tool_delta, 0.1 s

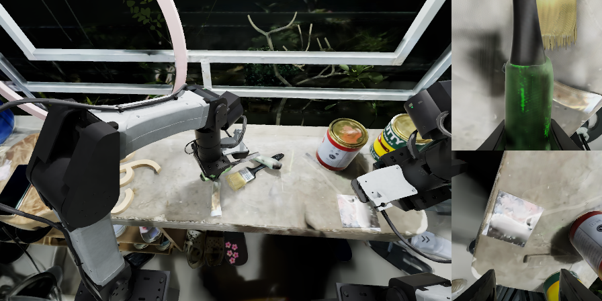R 306 435 195, -3 99 17, -34 -17 93, 47. L -59 552 302, -3 100 -7, 46 -5 -89, 29. Camera 629, -3 83 56, 100 4 0

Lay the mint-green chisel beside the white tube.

R500500500500500500501 L482506486504504469471
